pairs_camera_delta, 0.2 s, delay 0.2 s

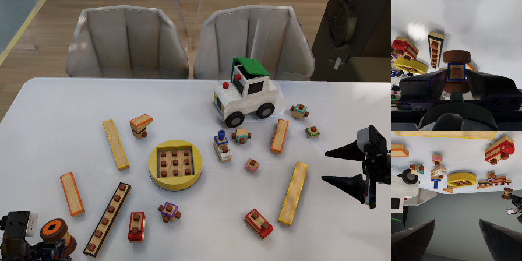R 285 77 621, -84 2 54, -38 70 -60, 62. L -298 240 615, 16 -10 98, -98 9 17, 31. Camera 702, 0 -64 -76

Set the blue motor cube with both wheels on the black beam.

R: position x=+0 y=+0 z=+0 rotation rx=-0.1 ry=+0.0 rz=+0.0 grip=+1 | L: position x=+11 y=-3 z=-4 rotation rx=-14.3 ry=-1.3 rz=-14.7 grip=-31
